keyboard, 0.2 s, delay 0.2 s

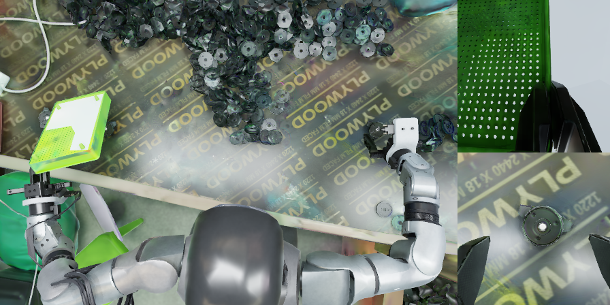R 367 796 124, -2 79 62, 100 1 2, 80. L -468 663 59, -18 6 98, -98 -10 -17, 3. Camera 851, -5 99 10, 100 5 0

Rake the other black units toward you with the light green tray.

L> a28 f2 s6 q9 x3
